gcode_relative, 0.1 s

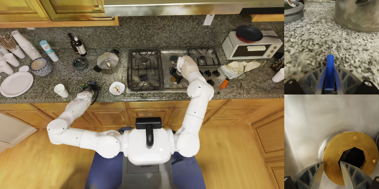R 593 -283 15, 19 -3 -98, 96 -20 19, 28. L 567 454 -3, 83 -1 -55, -1 -100 2, 13. Camera -160 18 1092, 49 1 -87, 0 -100 -2

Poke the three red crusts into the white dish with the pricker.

T1 G91 G1 X0.2 Y-0.1 Z-1.7 A0.0 B0.0 C0.0 S0.0
T2 G91 G1 X0.0 Y0.0 Z0.0 A0.0 B0.0 C0.0 S0.0
